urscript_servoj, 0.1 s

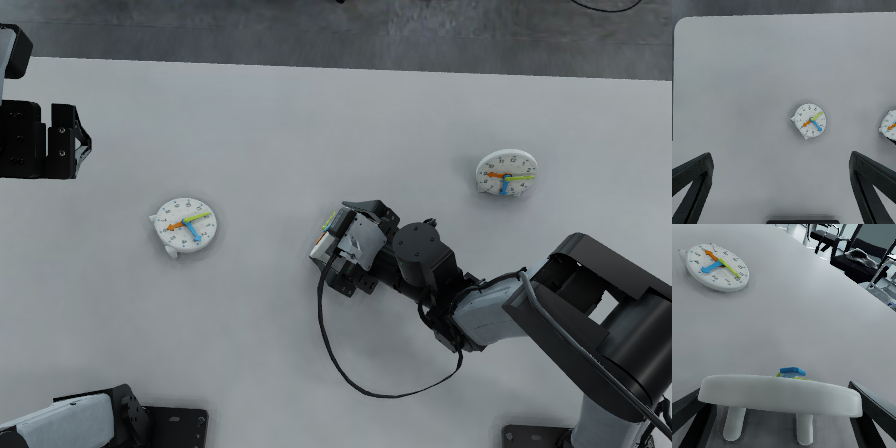R joints 47 114 33 58 -9 -18, 289 41 47, 52 76 -39, 86 -47 22, 92. L joints 13 78 99 -84 5 12, 278 346 321, 46 1 -89, -1 -100 -1, 98. Camera 20 22 798, 36 2 -93, 5 -100 0
servoj([0.8135, 1.9858, 0.5770, 1.0090, -0.1549, -0.3061]) # right
rq_move(16) # right
servoj([0.2207, 1.3614, 1.7338, -1.4700, 0.0924, 0.2057]) # left
rq_move(0) # left

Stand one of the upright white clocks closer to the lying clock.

servoj([0.8162, 2.0029, 0.5806, 1.0133, -0.1557, -0.2944]) # right
rq_move(123) # right
